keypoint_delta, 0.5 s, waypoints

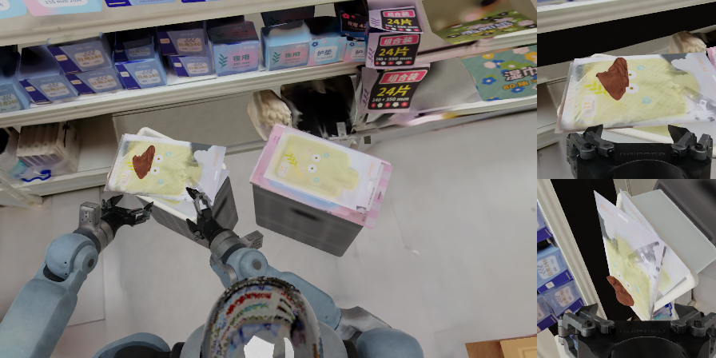R -224 1061 386, -60 41 69, -10 81 -57, 102. L -365 1077 403, 18 70 69, 97 -2 -24, 88. Camera 1676, 0 92 40, 100 0 0

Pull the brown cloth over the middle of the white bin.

R500500500500496503500503497 L489490595489513491498508490
